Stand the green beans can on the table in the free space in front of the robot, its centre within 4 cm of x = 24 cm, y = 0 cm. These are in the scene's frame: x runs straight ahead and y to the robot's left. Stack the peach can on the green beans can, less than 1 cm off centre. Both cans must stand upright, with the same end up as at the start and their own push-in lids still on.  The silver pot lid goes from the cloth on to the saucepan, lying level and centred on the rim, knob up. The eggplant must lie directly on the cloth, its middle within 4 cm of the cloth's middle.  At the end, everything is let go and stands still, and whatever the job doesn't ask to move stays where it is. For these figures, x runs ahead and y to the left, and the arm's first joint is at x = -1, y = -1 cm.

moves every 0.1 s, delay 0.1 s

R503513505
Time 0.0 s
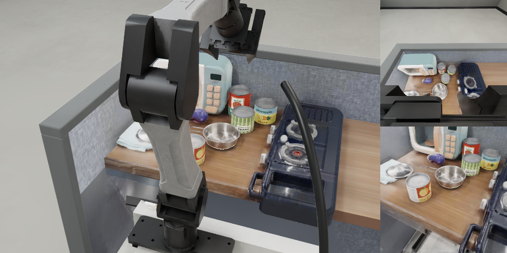C533 R526594466525563573594501467073

R507526510
R510540514
R511552514497500501500
R511550515497500501500
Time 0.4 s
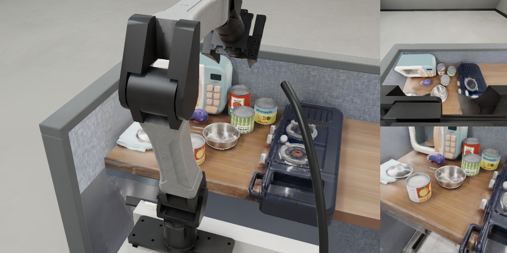C533 R528599469526562574594501466073

R511548518
R511546519499499500500
R511544519
R510547518
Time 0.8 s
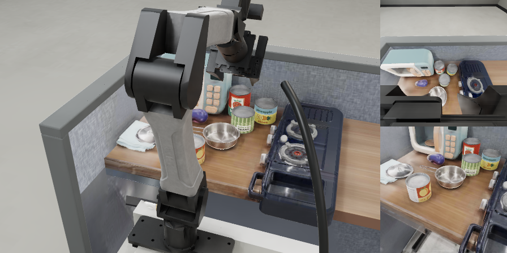C533 R531612473526564572594501466073

R510546516499499501500
R509542514
R507534511
R505529508
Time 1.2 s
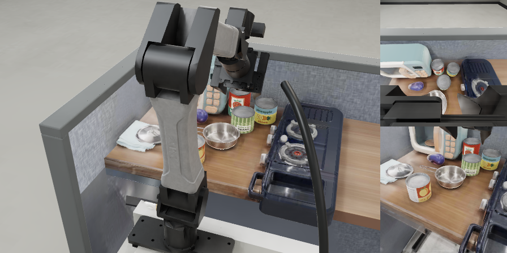C533 R533624478525565572594501466073

R504526506
R504526504
R503527502497499501500
R502526500496499501500
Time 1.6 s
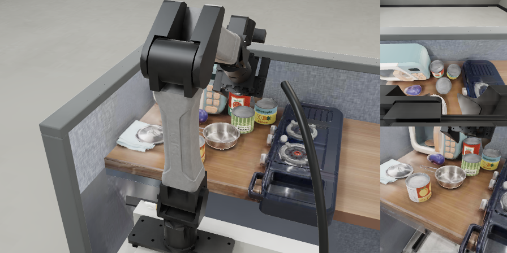C533 R535628481526563574594501466073

R501525499496499501500
R501525498496499501500
R501526497496499502500
R500526496496499502500
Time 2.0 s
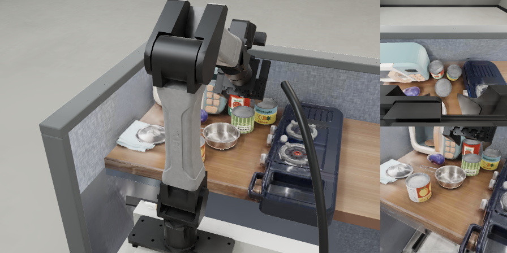C533 R536630483526562574594500467073

R499523494496499502500
R498520494496499502500
R498518494496500502500
R499518494496500502500
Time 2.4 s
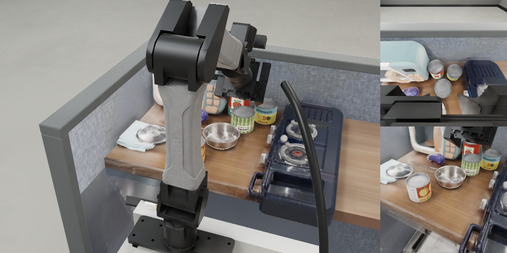C533 R536632483526562574594501467073

R499518493495500502500
R498517493496500502500
R499512494497500501500
R499505497
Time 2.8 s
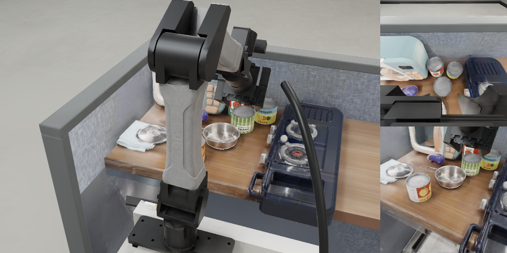C533 R536636482525565572594501467073

hold
R501498501
R500498501
R500498501
R500498501
R500498501
R500498501
R500498501
R500498501
R500498501
R502508510
R504516517
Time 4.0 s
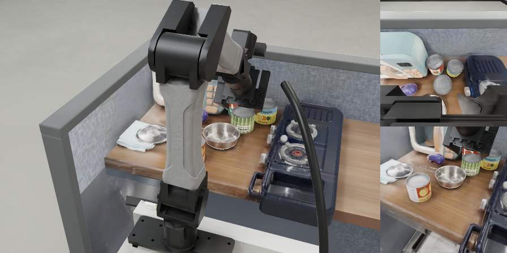C533 R536637482525566571594501467073

R503516517
R504515517
R505507518
R505504521504500499500
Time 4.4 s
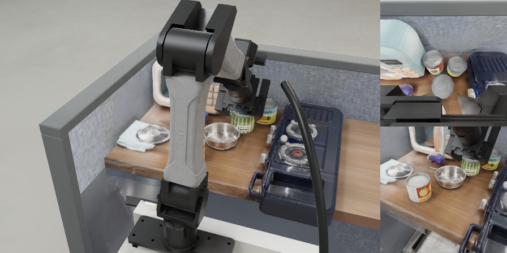C533 R537644484524568569594501467073

R504504519503500499500
R502504516
R502503514
R501503513
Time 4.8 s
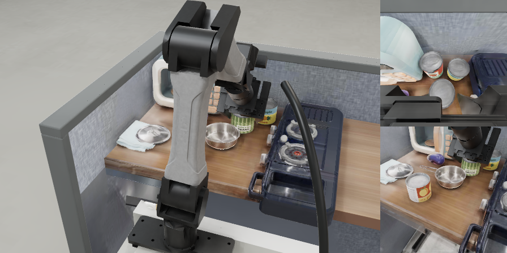C533 R538648487524567570594501467073

R501503512
R501503512
R500502512
R500500510
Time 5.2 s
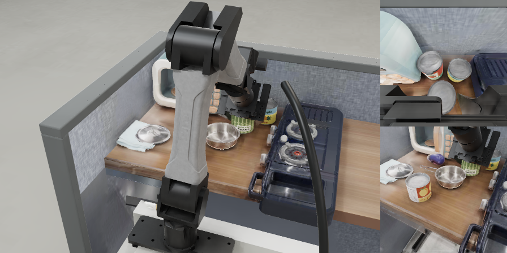C533 R539650489524567570594501467073

R499497509
R499496508
R498496507
R498497507
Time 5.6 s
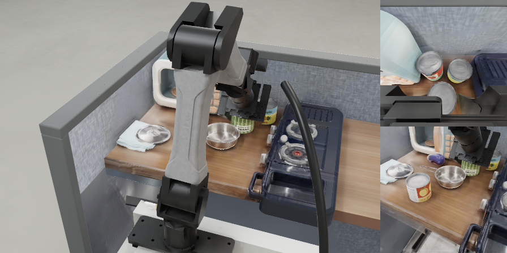C533 R539650489524567571594501467073

R498497506
R500499504
hold
hold
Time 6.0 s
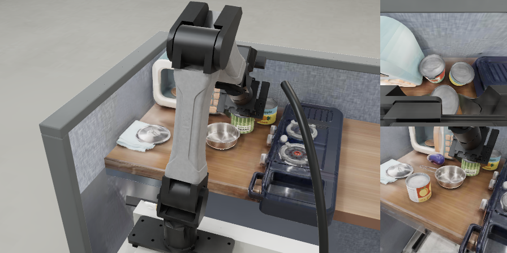C533 R538649491524565572595501468073

R501501498
hold
hold
R500500499500500500477
R500500499500500500477
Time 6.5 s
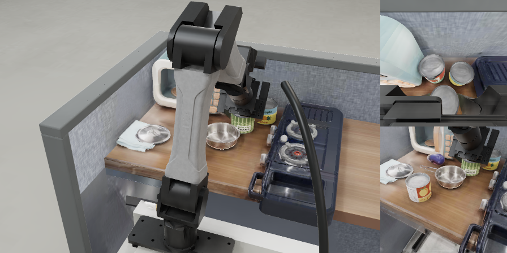C533 R538650491524566572594501467068

R500501499500500500488
R500500499500500500491
R500501499500500500491
R500500499500500500491
hold
R500498499
R502489500
R504480501
R501467492500498500490
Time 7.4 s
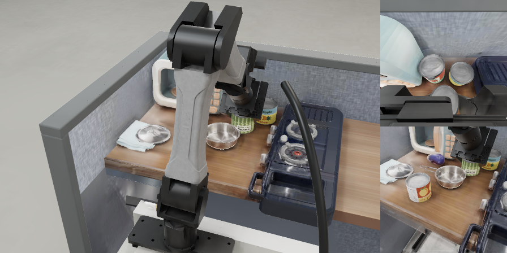C533 R538650491524566571594501467060

R497455484
R492458470501497499490
R488470461501496499490
R483490452498494501490
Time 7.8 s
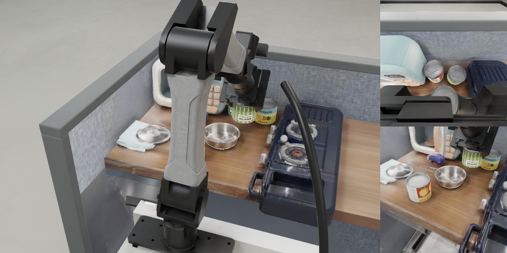C533 R538638488525563574594501467059

R481507445494494502490
R480511446494494502490
R480506449497493501490
R481502452498493501490
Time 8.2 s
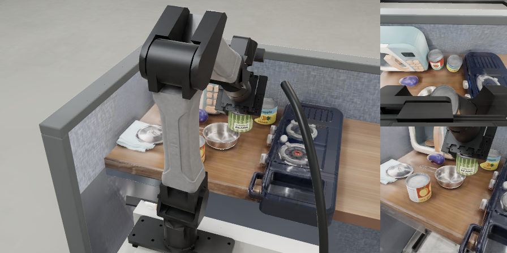C533 R533637473522565573595501470059

R482500453499493501490
R482502453499493501490
R480507452498493501490
R478511451497493501490
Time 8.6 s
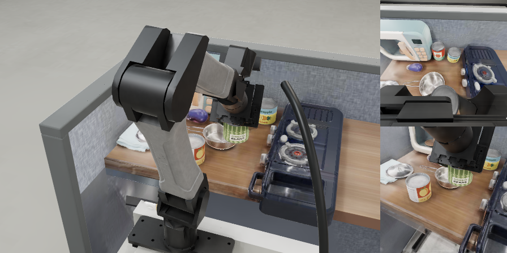C533 R529636460520563575597501474059

R479514454496493502490
R483512466496494502490
R486518474496495502490
R487522479496495502490
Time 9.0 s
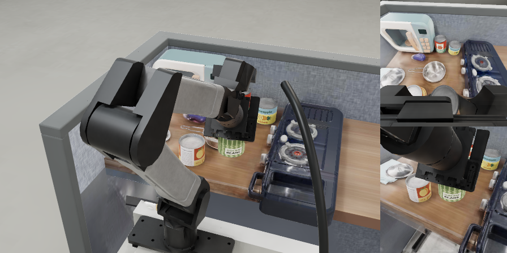C533 R526637448518563576597500477059

R488524478496496502490
R490520482498497502490
R493512487499497501490
R494511492
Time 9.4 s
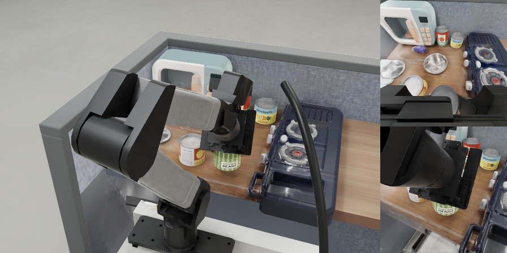C533 R523643443516565574598501478059

R496511495
R496512497
R497512498
R498511500
